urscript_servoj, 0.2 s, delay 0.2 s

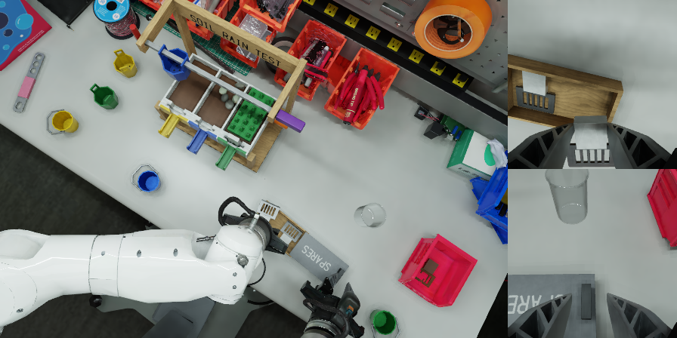R joints 22 -9 -26 -122 130 24 -59, 481 -326 77, 63 -13 -76, -20 -98 0, 29. L joints -19 -91 20 -67 -2 -20 -67, 520 -109 74, 29 -5 -95, -3 100 -6, 25. Camera 488 -102 921, 16 8 -98, 47 -88 0
servoj([0.3920, -0.1574, -0.4604, -2.1339, 2.2745, 0.4127, -1.0246]) # right
rq_move(164) # right
servoj([-0.3315, -1.5926, 0.3554, -1.1644, -0.0423, -0.3459, -1.1694]) # left
rq_move(175) # left

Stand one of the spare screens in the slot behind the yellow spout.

rq_move(162) # right
servoj([-0.4045, -1.4304, 0.3296, -1.4581, -0.0642, 0.2256, -1.1483]) # left
rq_move(218) # left
